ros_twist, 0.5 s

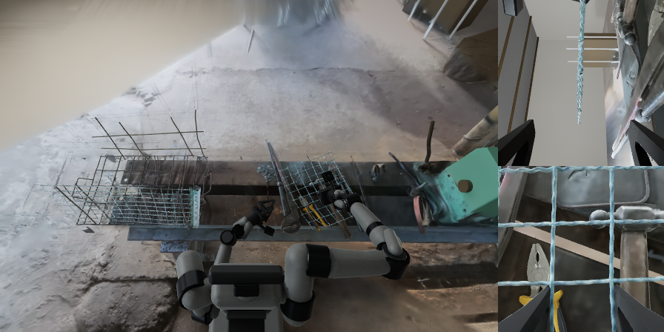R 448 -360 121, 56 23 -80, 36 -93 -2, 44. L 383 -117 124, 61 -79 0, 0 0 -100, 69. Camera -123 4 1231, 54 -1 -84, 0 -100 1

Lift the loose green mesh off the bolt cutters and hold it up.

right_twist: {linear: {x: 0.016, y: 0.133, z: -0.004}, angular: {x: 0.00, y: 0.01, z: 0.15}}
right_gripper: {position: 0.000}
left_twist: {linear: {x: 0.000, y: 0.000, z: -0.001}, angular: {x: 0.00, y: 0.00, z: 0.00}}
left_gripper: {position: 0.070}
